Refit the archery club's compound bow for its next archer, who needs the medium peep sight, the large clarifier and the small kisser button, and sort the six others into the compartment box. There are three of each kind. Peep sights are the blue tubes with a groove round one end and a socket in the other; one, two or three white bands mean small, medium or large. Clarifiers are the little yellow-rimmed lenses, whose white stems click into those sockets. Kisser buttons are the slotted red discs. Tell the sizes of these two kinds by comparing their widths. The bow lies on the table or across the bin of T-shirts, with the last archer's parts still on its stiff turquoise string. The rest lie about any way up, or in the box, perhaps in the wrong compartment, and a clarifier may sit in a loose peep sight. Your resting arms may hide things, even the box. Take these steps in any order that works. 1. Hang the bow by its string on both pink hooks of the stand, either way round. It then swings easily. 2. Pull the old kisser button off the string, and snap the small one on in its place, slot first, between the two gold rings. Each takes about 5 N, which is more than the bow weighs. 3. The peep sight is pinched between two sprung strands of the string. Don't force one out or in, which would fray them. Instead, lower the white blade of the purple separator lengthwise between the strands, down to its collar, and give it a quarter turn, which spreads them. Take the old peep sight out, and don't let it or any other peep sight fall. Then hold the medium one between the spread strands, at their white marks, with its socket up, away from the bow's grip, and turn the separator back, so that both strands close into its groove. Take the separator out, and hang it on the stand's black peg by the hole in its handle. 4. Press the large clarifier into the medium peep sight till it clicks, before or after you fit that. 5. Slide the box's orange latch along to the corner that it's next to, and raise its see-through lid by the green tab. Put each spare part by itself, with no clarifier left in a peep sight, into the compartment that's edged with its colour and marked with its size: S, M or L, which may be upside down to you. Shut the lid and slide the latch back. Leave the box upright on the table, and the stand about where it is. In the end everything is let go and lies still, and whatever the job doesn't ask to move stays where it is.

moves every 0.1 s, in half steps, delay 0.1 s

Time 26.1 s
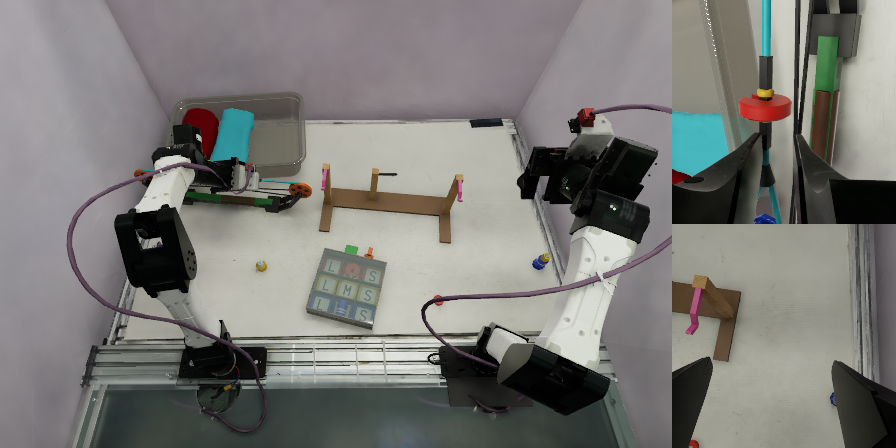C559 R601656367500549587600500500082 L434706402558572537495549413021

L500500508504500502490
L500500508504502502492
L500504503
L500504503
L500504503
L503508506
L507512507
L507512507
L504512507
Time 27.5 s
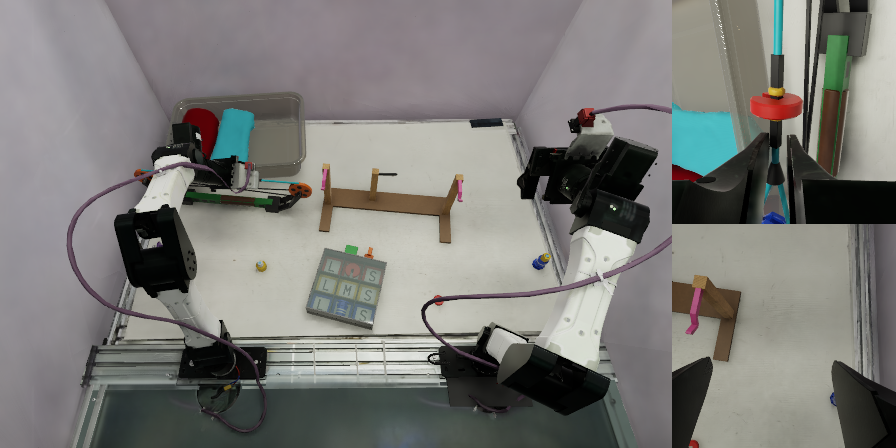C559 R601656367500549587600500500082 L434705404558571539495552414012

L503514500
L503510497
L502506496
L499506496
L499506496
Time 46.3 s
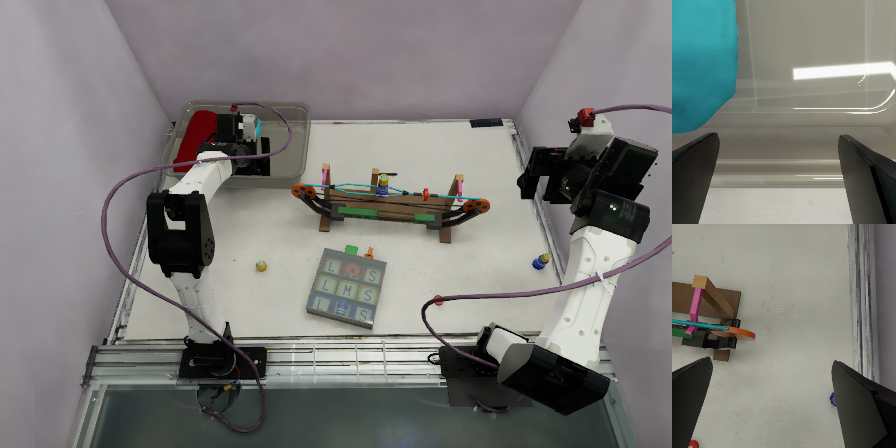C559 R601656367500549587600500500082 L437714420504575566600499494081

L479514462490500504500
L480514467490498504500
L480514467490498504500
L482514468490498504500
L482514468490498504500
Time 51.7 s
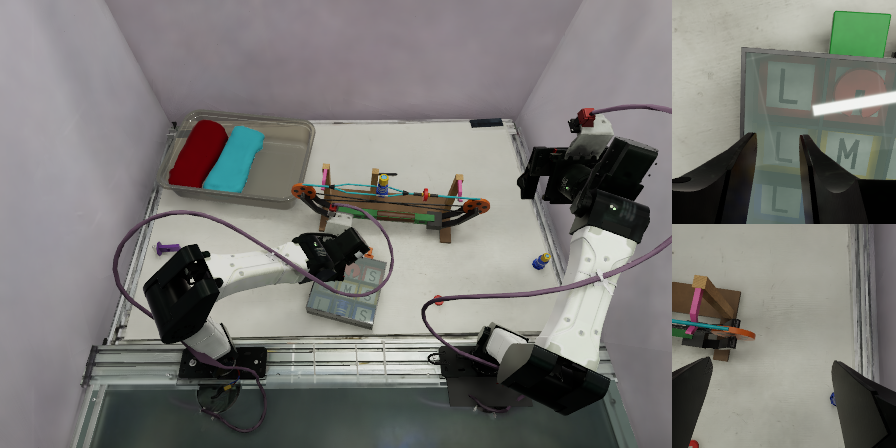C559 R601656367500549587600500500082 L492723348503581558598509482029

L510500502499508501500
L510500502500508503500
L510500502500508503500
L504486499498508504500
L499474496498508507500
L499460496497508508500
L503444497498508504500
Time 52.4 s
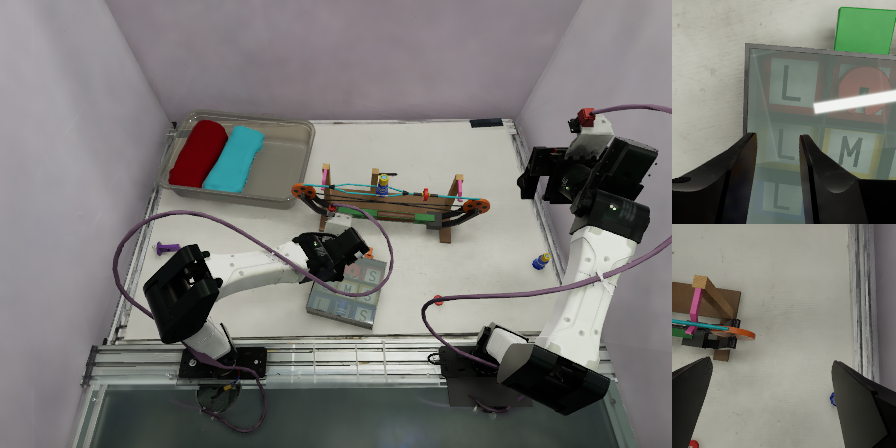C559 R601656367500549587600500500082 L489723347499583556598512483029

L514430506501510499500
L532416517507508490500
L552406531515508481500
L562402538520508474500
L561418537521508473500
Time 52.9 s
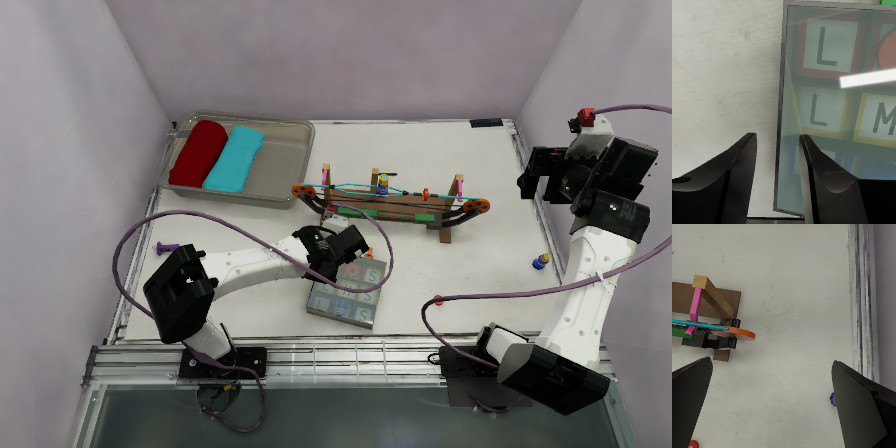C559 R601656367500549587600500500082 L485718343492586550596520481029

L557430535520508474500
L557436535520508474500
L558436536521508473500
L561436537521508473500
L561436537521508473500
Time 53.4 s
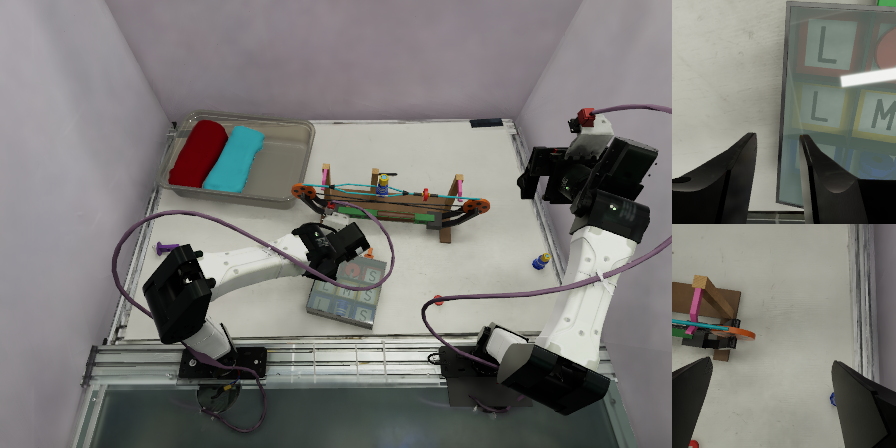C559 R601656367500549587600500500082 L485717343492586550596520481029

L558440536521508473500
L547456528517506477500
L532476520512504486500
L519494512507504493500
L512502508
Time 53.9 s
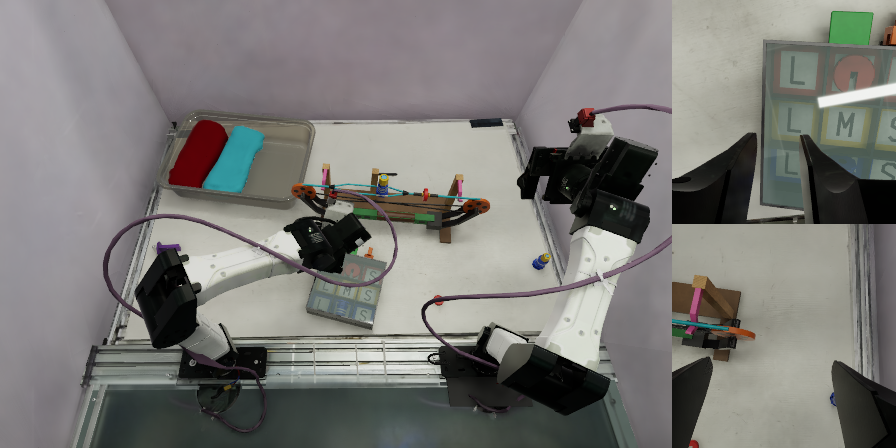C559 R601656367500549587600500500082 L491709347503582557597510480029

L505504506
L500506503
L497508500
L496508498
L496508498
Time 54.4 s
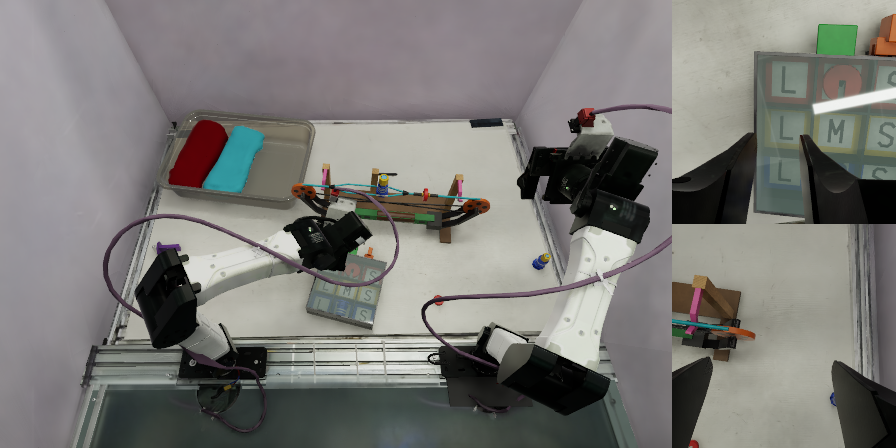C559 R601656367500549587600500500082 L493708348505581558597509479029

L496508498
L494508497
L494506497
L494504497
L496504496
L496504496
L507502502501500499500
L518502508503500494500
L536500516507502490500
L553498522512504486500
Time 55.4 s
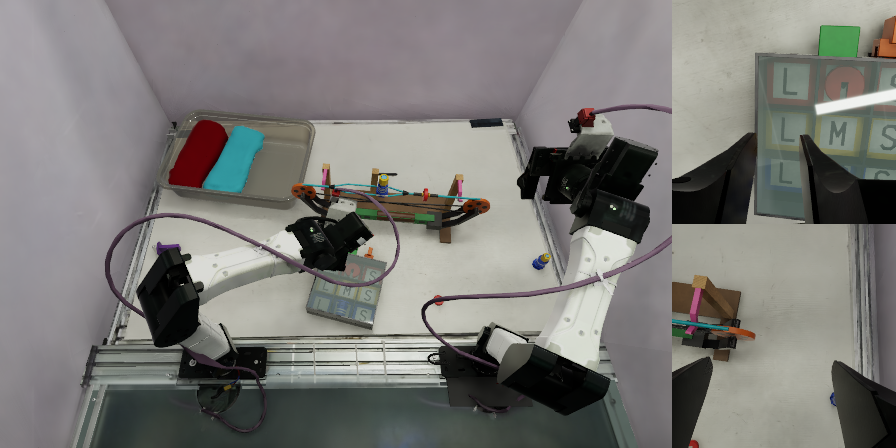C559 R601656367500549587600500500082 L493709349504581559597510479029

L574494530518506481500
L588488536521506475500
L596490540522506474500
L601492543522506474500
L593498539518504478500
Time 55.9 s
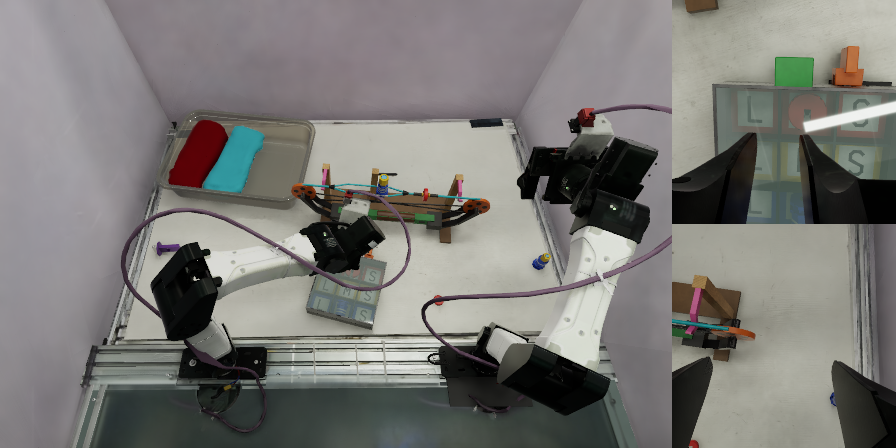C559 R601656367500549587600500500082 L504713353512576564597505477029

L586500535512502481500
L571500530509502483500
L560498524508502488500
L547494519506502489500
L542490516505502490500
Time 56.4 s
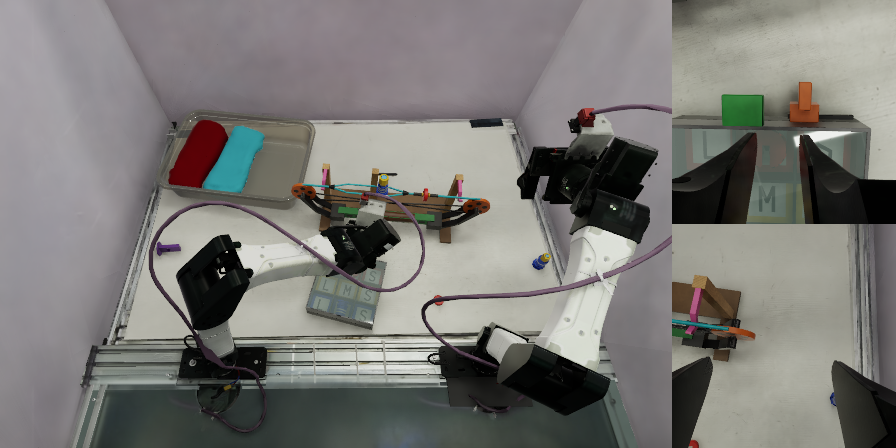C559 R601656367500549587600500500082 L514718356515574566597503476029

L533484513505500490500
L529480511505500490500
L525478510505500490500
L524478508505500490500
L522480509505500490500
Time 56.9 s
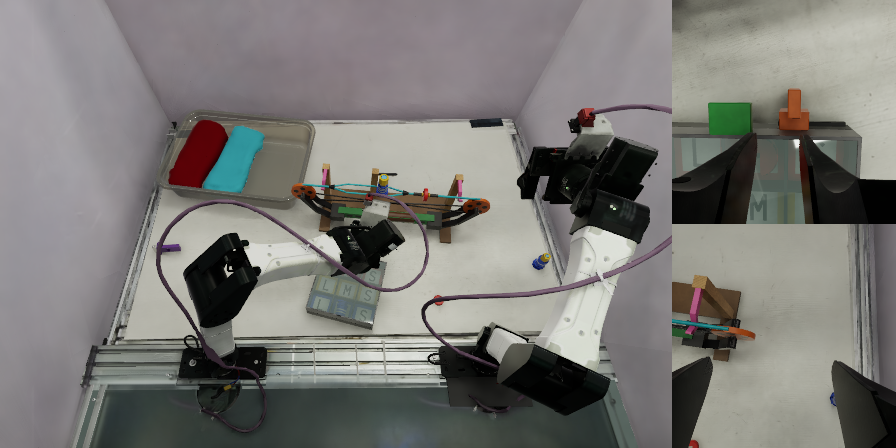C559 R601656367500549587600500500082 L515719357515573566597502476029

L522480509505500490500
L521482508503500492500
L514488506503500494500
L507494502
hold
L499504499
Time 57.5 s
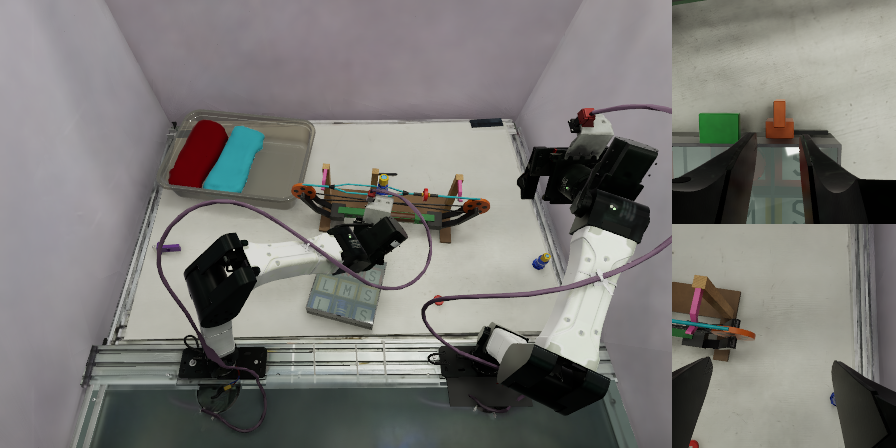C559 R601656367500549587600500500082 L518716358518571568597499475029

L497504500
L497502500
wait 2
L501508507501500499500
L505514514503502497500
L508530520
L508546523503504497500
L499560520
L489566518498504504500
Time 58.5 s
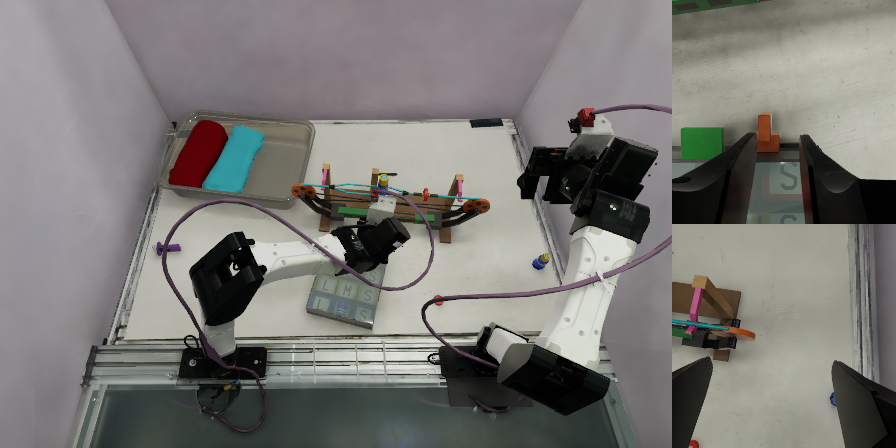C559 R601656367500549587600500500082 L522719360521569570597496475029

L482558513495502507500
L483548508495502507500
L483536502494502505500
L482528498494504505500
L482524498494504505500
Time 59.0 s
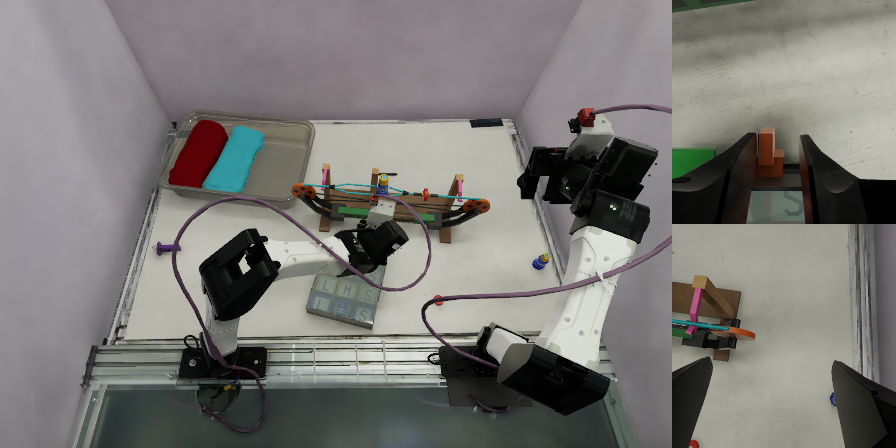C559 R601656367500549587600500500082 L521725362520569570597498475029

L482524498494504505500
L480524496494504505500
L480524496494502505500
L483520496494502505500
L492510497
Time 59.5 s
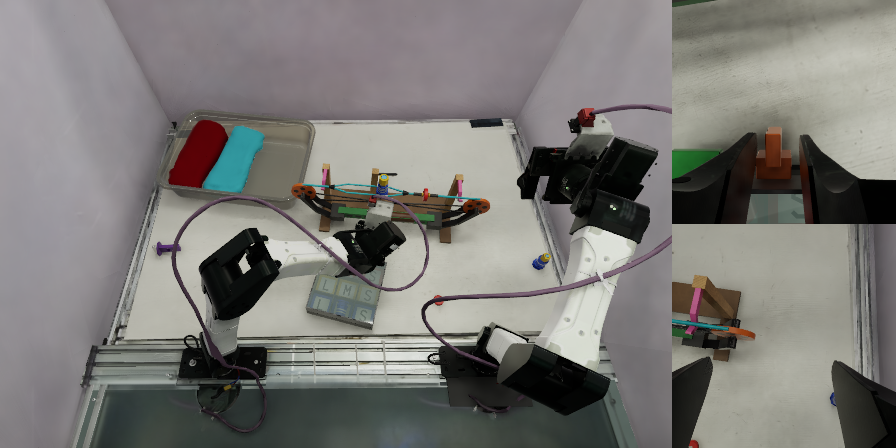C559 R601656367500549587600500500082 L519727362519570569597499475029

L497504497
L499504496
hold
hold
hold
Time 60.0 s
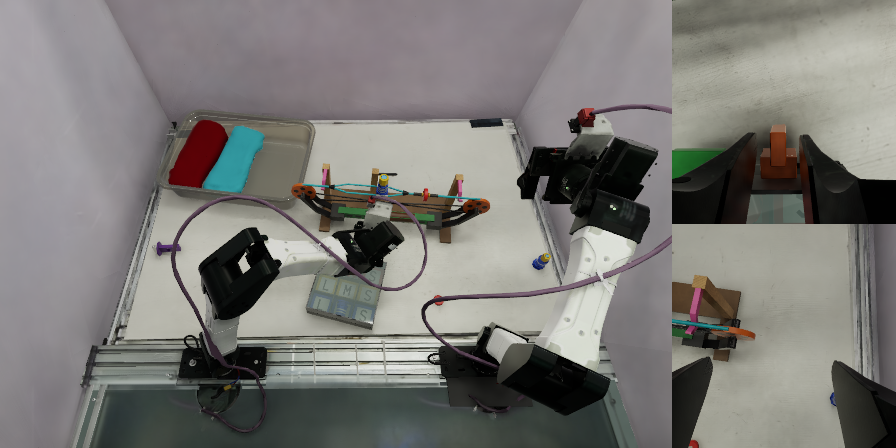C559 R601656367500549587600500500082 L519728362519571568597499474029

L507500493500500500488
L515500489500498500488
L523500487500498500491
L530500486499498501494
L537500485499498501494
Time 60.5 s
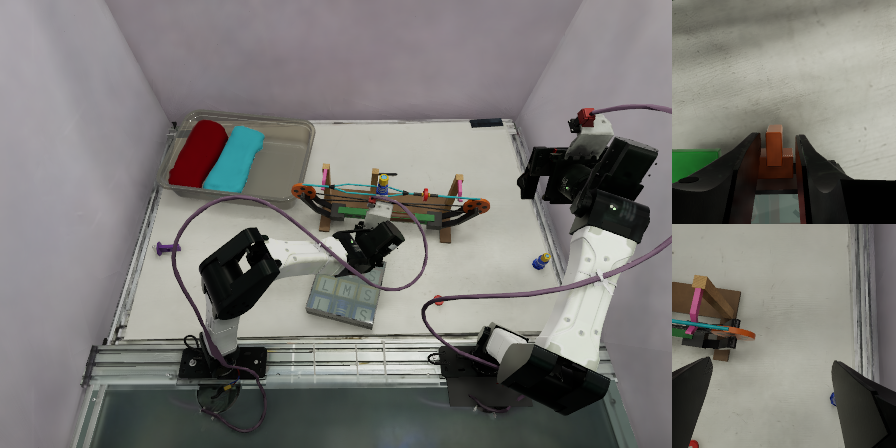C559 R601656367500549587600500500082 L520728362520571568597499474024

L537500485499498501494
L533500486499498501504
L530498489
L523498490
L516498494
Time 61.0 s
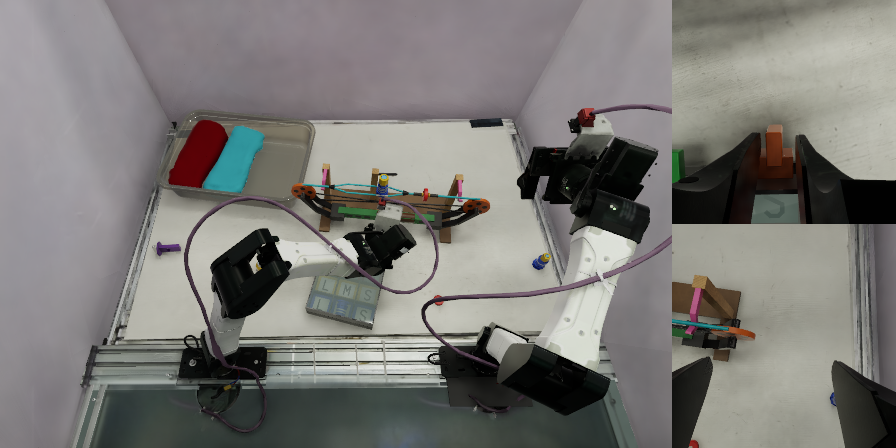C559 R601656367500549587600500500082 L526728360519571568596499474024

L510498493
L509498495
L509498495
L509498495
L509498495
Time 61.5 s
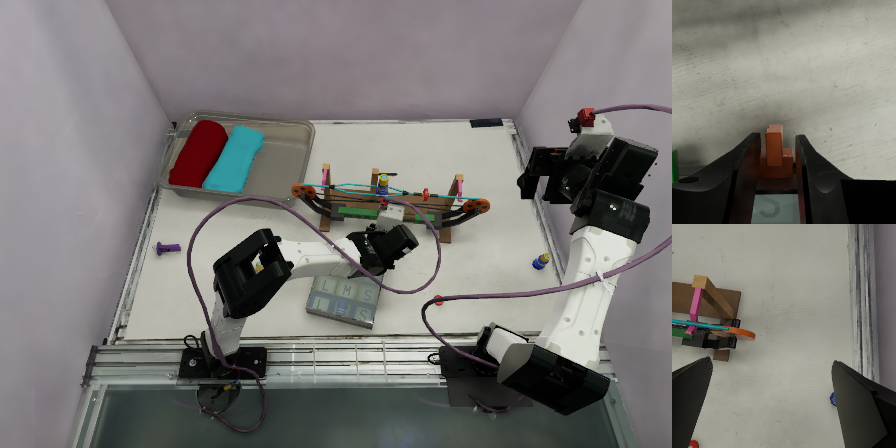C559 R601656367500549587600500500082 L526728360519572567597499474024

L509498495
L507498496
L507498496
L507498496
L507498496
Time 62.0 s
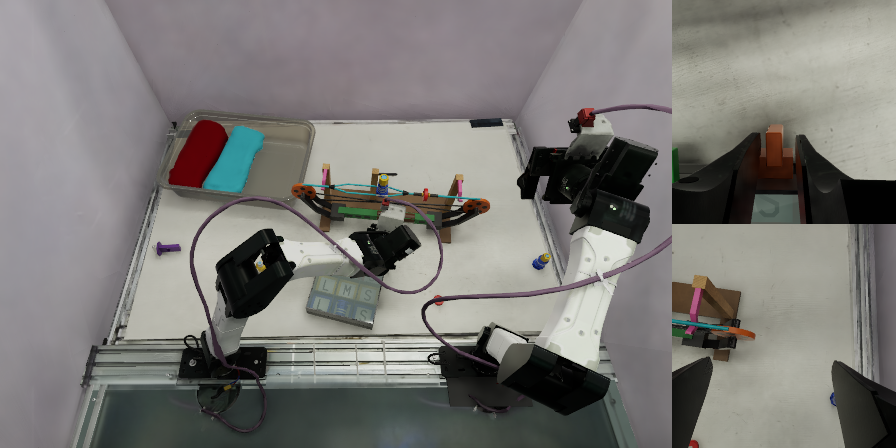C559 R601656367500549587600500500082 L526728360517571568597501475024

L507498496
L506498497
L506500497
L504500499
L504500499
L504500499
L504498499
L504498499
L504498499
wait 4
L503498500500502497530
L503498500500502497530
L501498501501502499525
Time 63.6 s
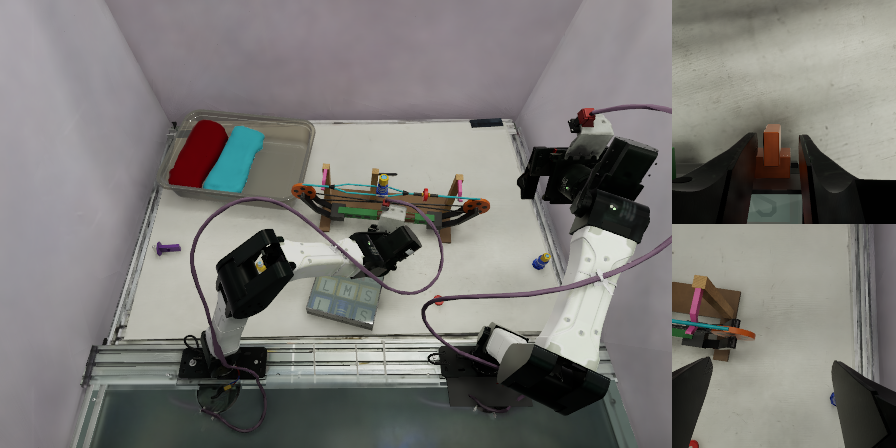C559 R601656367500549587600500500082 L529728359521571567596496474051

L486500505503500506500
L480502508504498507500
L480502508504498507500
L480502508504498507500
L480502508504498507500
L481502506502498509500
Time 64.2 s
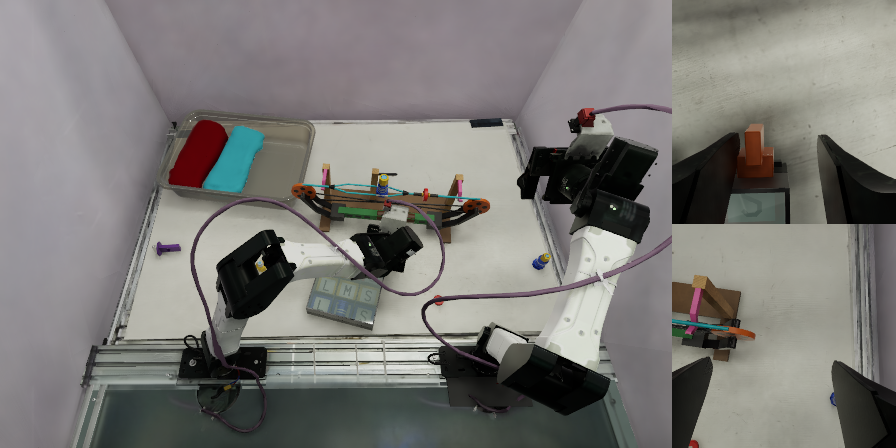C559 R601656367500549587600500500082 L529728359522571567596495474053

L477494499501498510500
L478484491500498508500
L478470485500498508500
L478456482498498507500
L485446481
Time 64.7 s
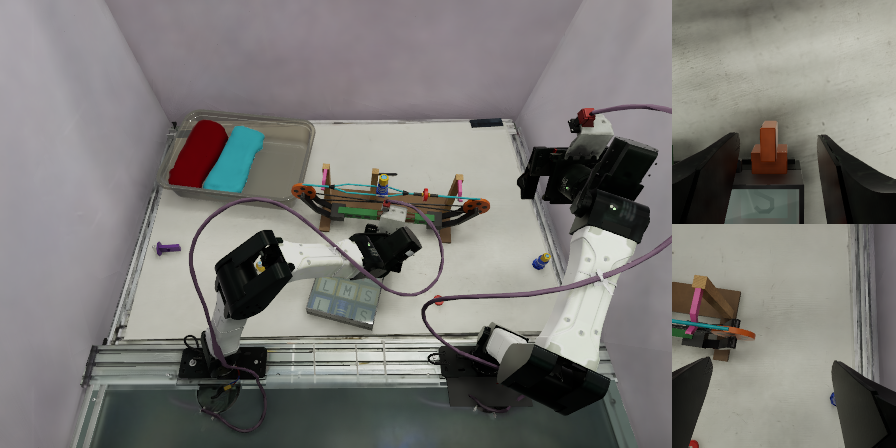C559 R601656367500549587600500500082 L526727358517572567597500474053

L497438481
L509444489503500494500
L516450496503500492500
L507448507505500490500
L497446514505500490500
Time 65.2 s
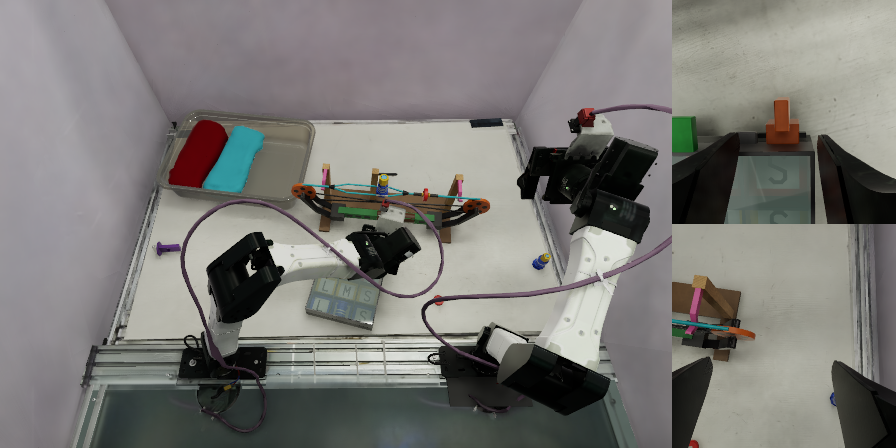C559 R601656367500549587600500500082 L524723355516573566596503473053

L482434519506500492500
L469430520506500492500
L454446523505500493500
L444464522503502494500
L445486517503502494500
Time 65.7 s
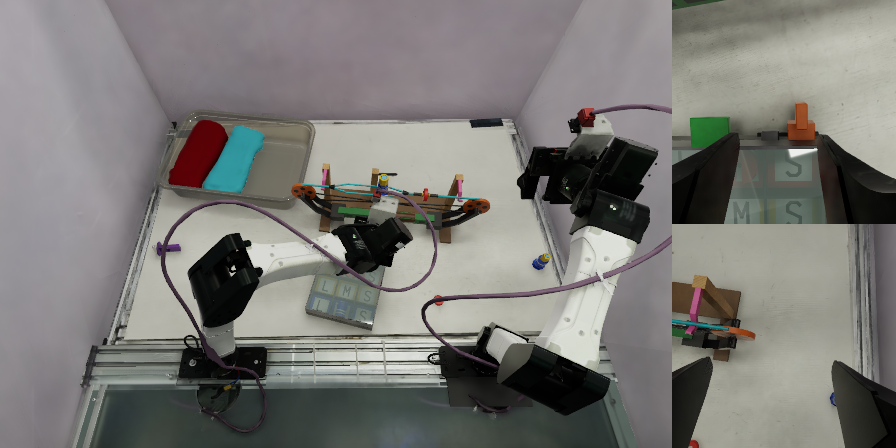C559 R601656367500549587600500500082 L517715358517571569597501474053

L457498518503504492500
L472502514503504489500
L482504513503504489500
L493500510503502489500
L497498508502502490500
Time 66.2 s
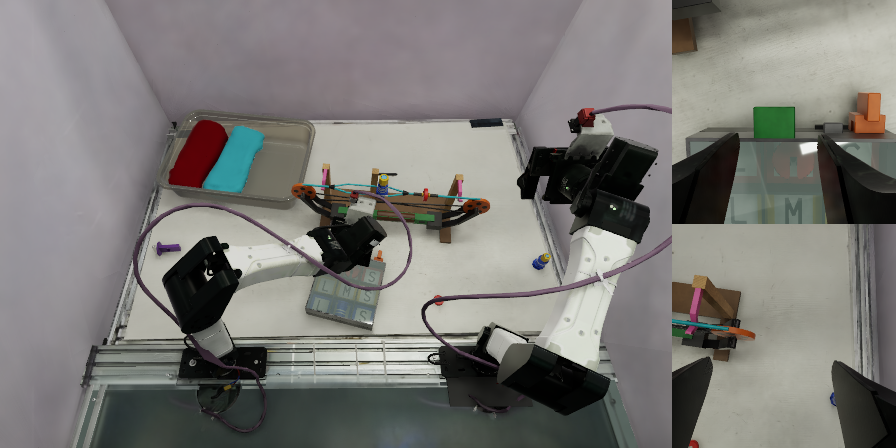C559 R601656367500549587600500500082 L506719359515571568597504475053

L505490509503502489500
L511486509503502489500
L515482511503502489500
L517480509503502489500
L517480509503502489500
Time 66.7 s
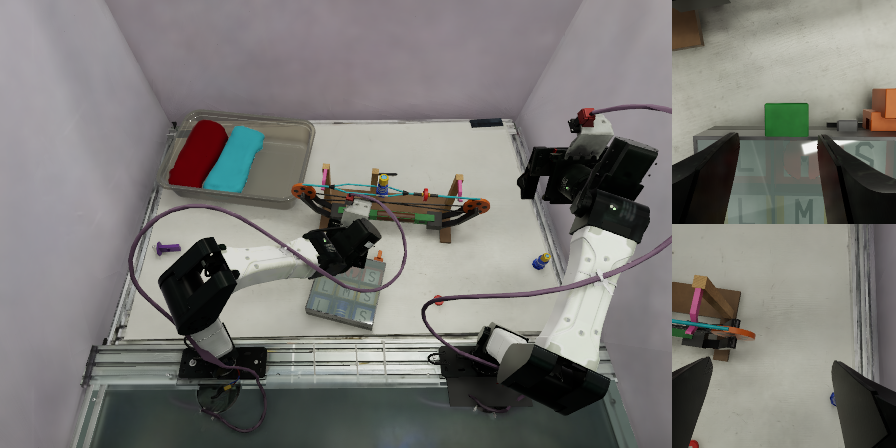C559 R601656367500549587600500500082 L504720359515571569597504475053

L517482509500502489500
L515482508502500490500
L511486506502500493500
L510490505
L508492503
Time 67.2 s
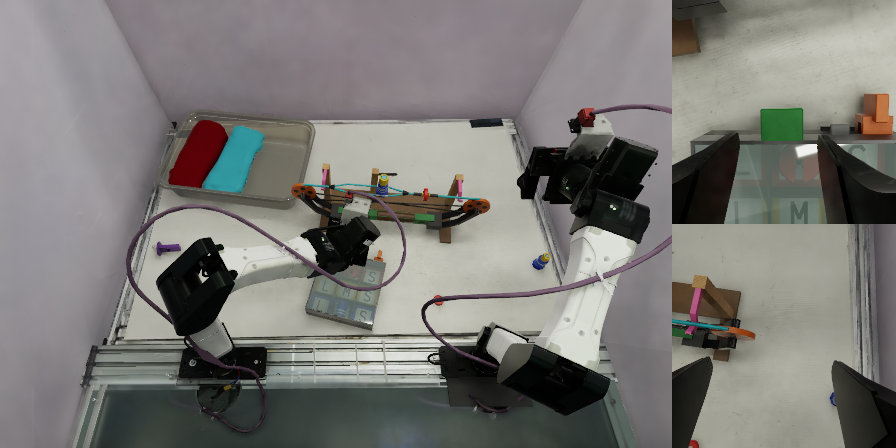C559 R601656367500549587600500500082 L505719360518570569597501474053

L507492502
L506494503
L504494502
L504494502
L504494502
L504494502
L503496500
hold
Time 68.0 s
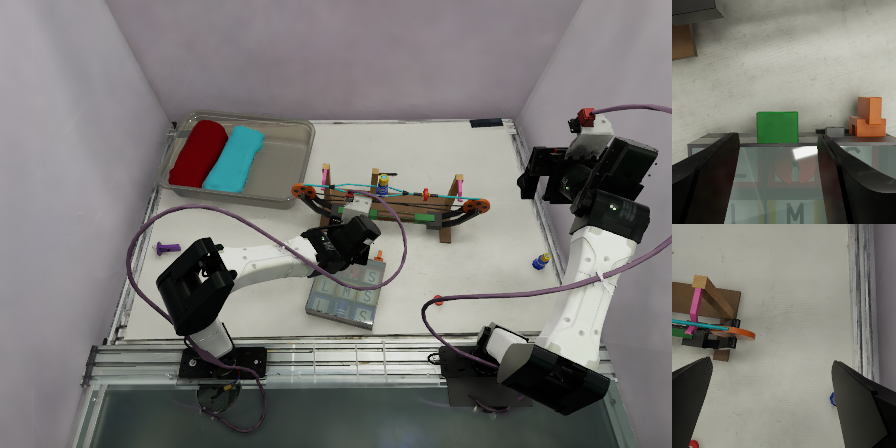C559 R601656367500549587600500500082 L506718360519570569597500474053

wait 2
L501508504500498497500
L505514509502496496500
L507526513502496496500
L506540516
L502554514
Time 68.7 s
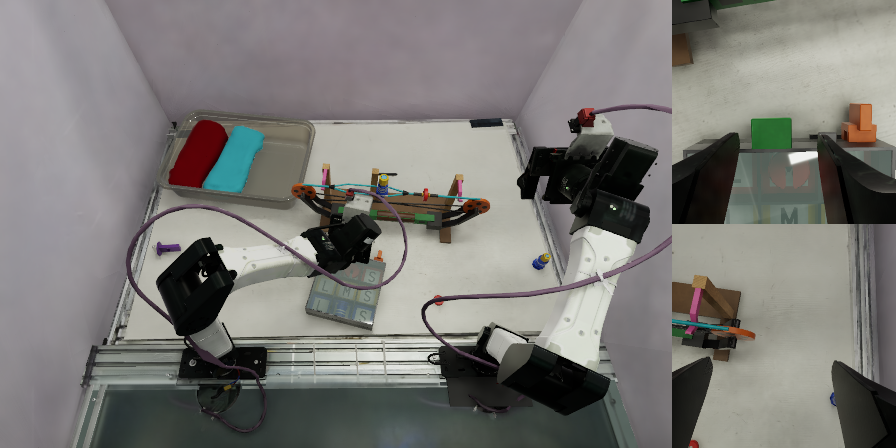C559 R601656367500549587600500500082 L508716362522567571597496474053

L495568513497496506500
L487570507494498508500
L480568502492498512500
L476560498492498512500
L479554495494498511500
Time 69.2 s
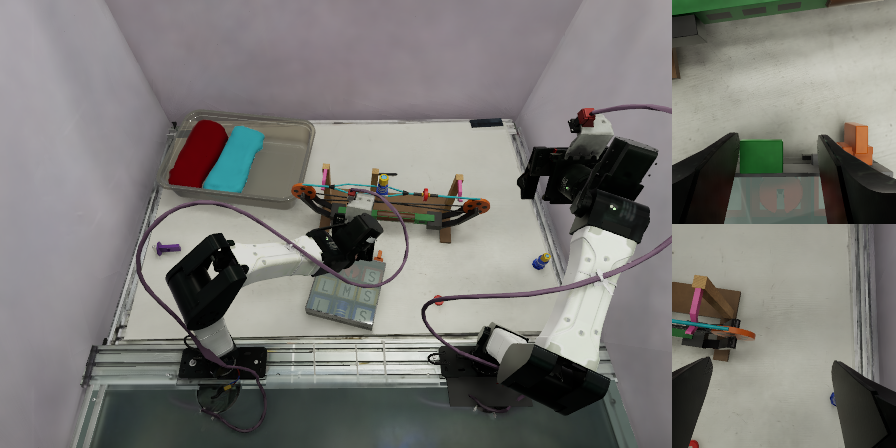C559 R601656367500549587600500500082 L510720364521567572597496476053

L479548492493500510500
L479546492493500510500
L478548491493500510500
L478548491493500510500
L481544491493500510500
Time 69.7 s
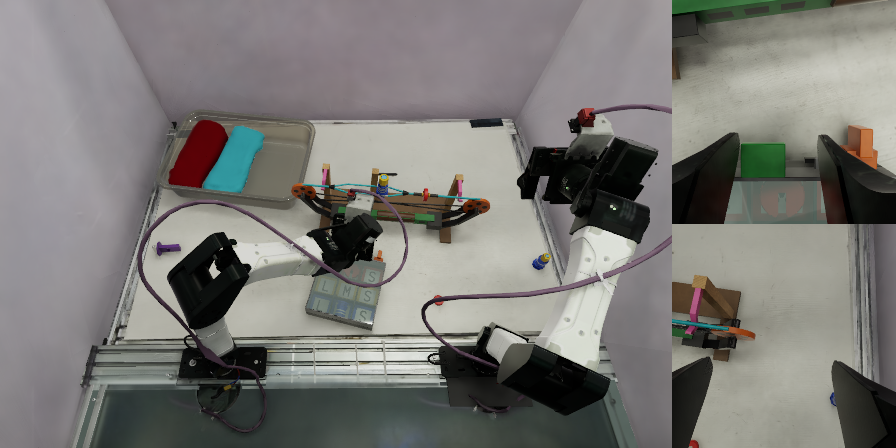C559 R601656367500549587600500500082 L509723364520567571597497476053

L489528494495500507500
L497510497
hold
hold
L500498500500500500495
L499498499500500500495
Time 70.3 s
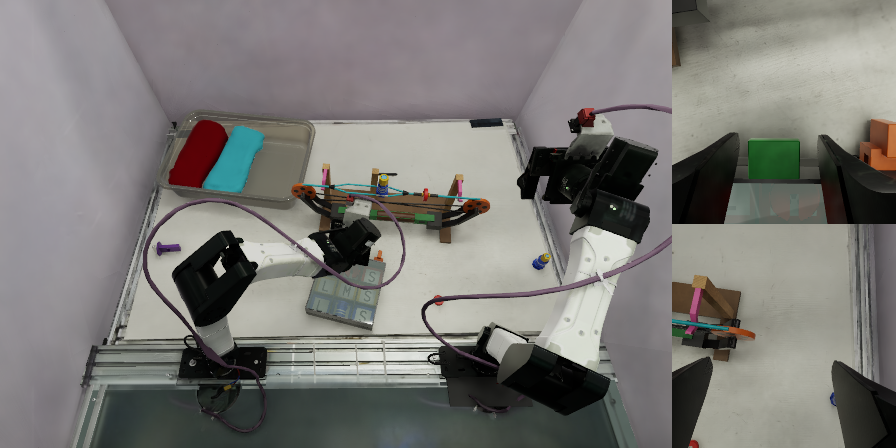C559 R601656367500549587600500500082 L507727364518569570597499476053

L499500499500500500492
L499500499500500500492
L499498499500500500492
L499498499499500501492
L500498500499500501492
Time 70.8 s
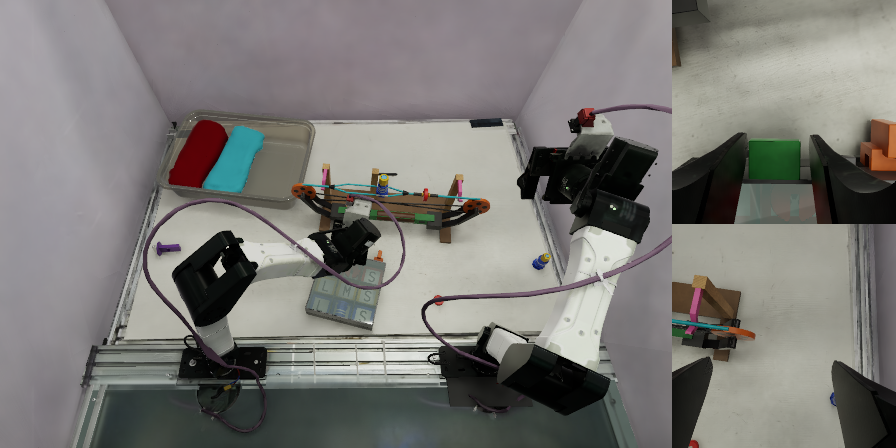C559 R601656367500549587600500500082 L507727364518569570597499476040

L499498499499500501492
L501498499500500500492
L501498499500500500492
L500498500500500500492
L500498500500500500495
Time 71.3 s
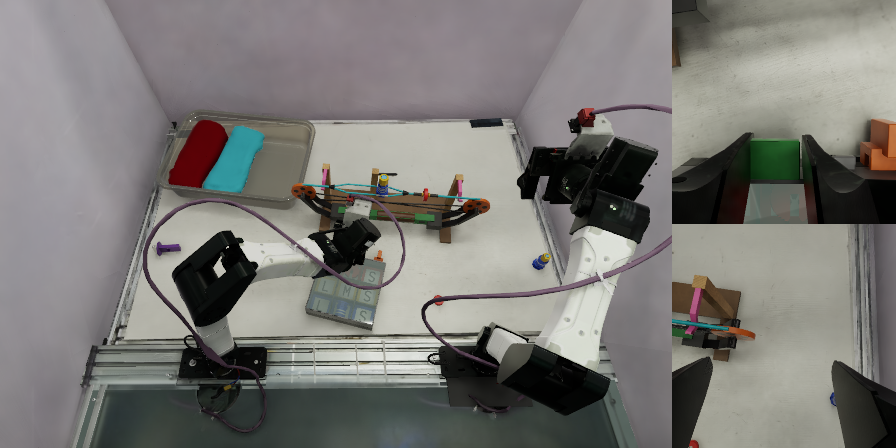C559 R601656367500549587600500500082 L507727364518569570597499476032

L500498500500500500495
L500498500500500500506
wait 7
L500490497503500500500
L500480494506500500500
L498460491513500499500
L493440493520498498500
L492420488527498497500
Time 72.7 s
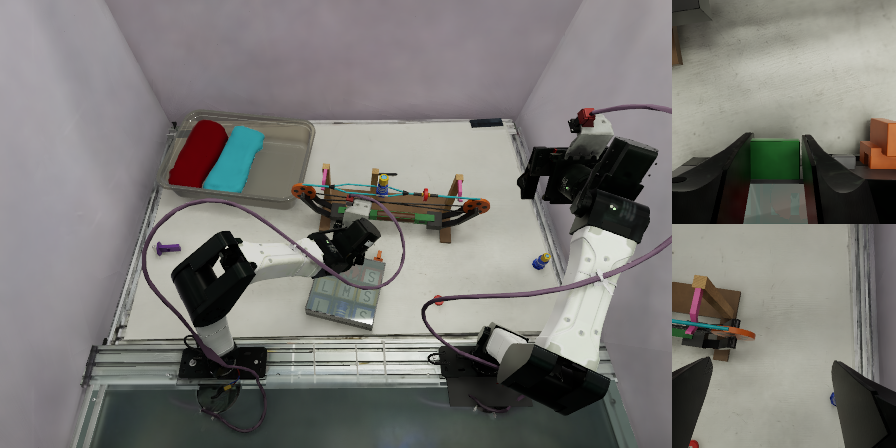C559 R601656367500549587600500500082 L507724363518568571597499476032

L489412483531496496500
L487414477529496496500
L484420471527496497500
L482426465523496498500
L478432461518496499500
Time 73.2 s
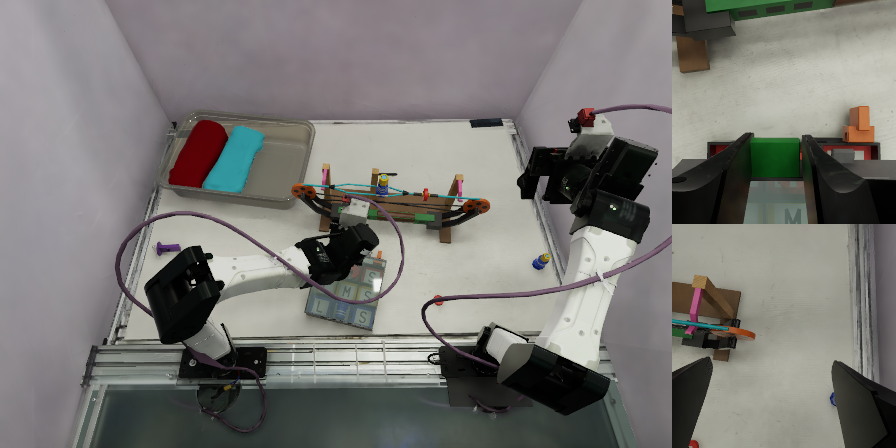C559 R601656367500549587600500500082 L506709358520557580597500476032

L474440454511496500500
L472446449506496503500
L471450445503494506500
L470448443503494506500
L473446441501494504500
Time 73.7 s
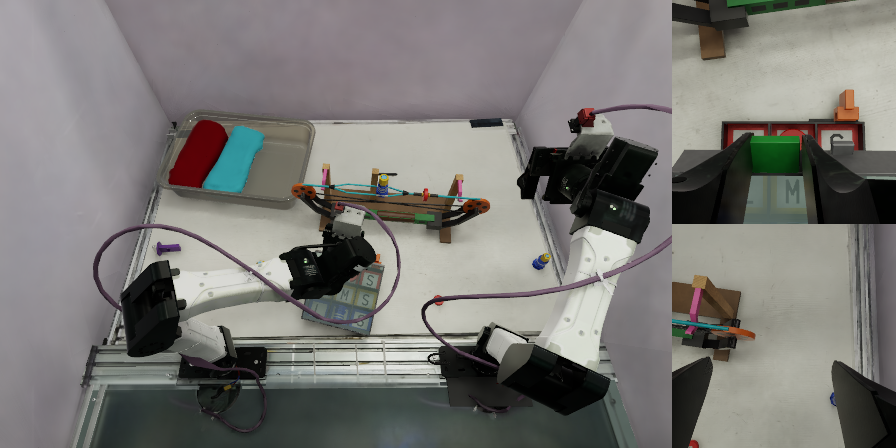C559 R601656367500549587600500500082 L502700349520555581597501476032

L470444438500494503500
L469448436496494504500
L469454434493494504500
L468462432491494502500
L468466429491494502500
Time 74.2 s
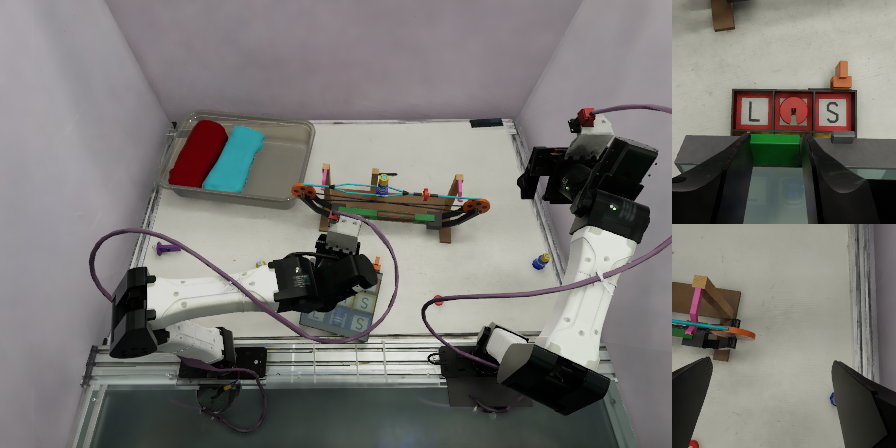C559 R601656367500549587600500500082 L499691336519557580597501477032

L468474426490494504500
L468478424490494504500
L471486424489494502500
L471492424487494504500
L474502424487494504500
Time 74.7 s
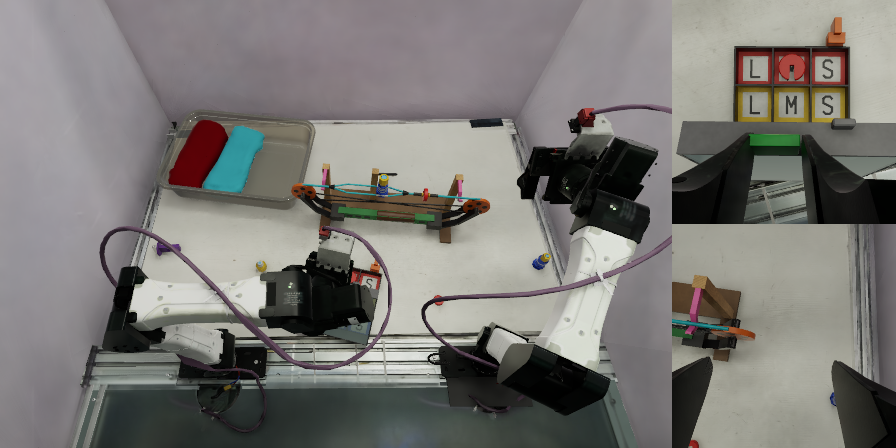C559 R601656367500549587600500500082 L495686322519562576597499476032

L475508422484494504500
L479516424484494504500
L482522424483494505500
L487526433484494504500
L493528439483496502500
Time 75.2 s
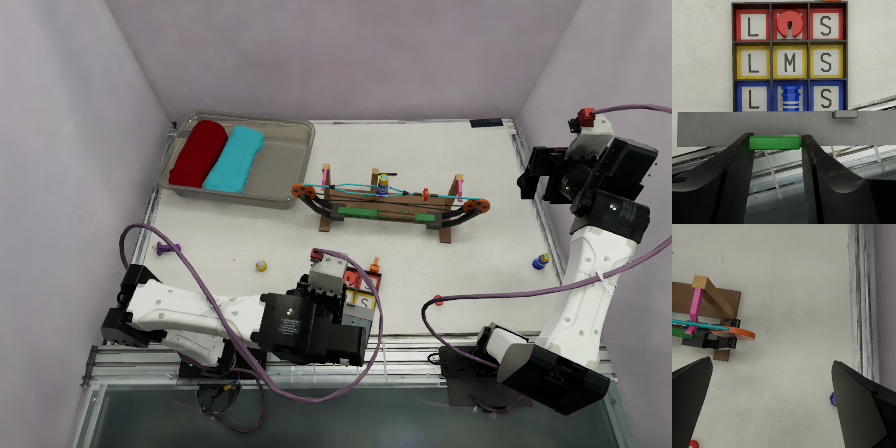C559 R601656367500549587600500500082 L492685309519566573597499476032

L496528452486498502500
L502528458486498502500
L504526469487498504500
L507524475489496502500
L508524479489496502500
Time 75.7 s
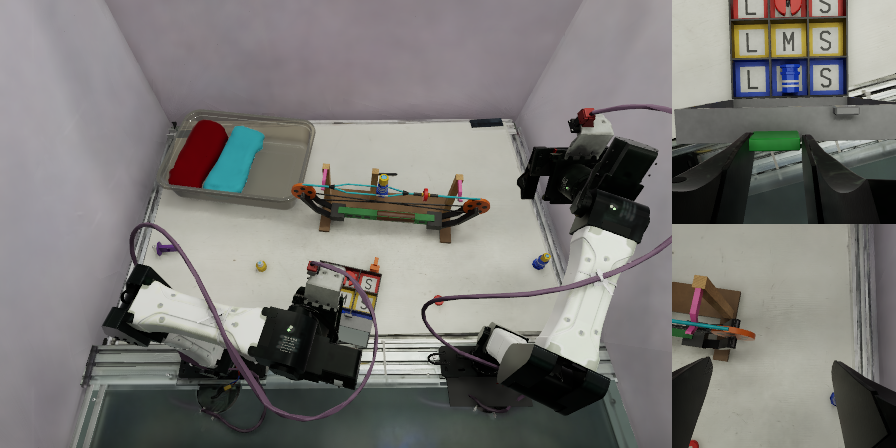C559 R601656367500549587600500500082 L491686305520567571597499475032

L508524479489496502500
L508524479489496502500
L508524479489496502500
L506522483491498502500
L506522483491498502500
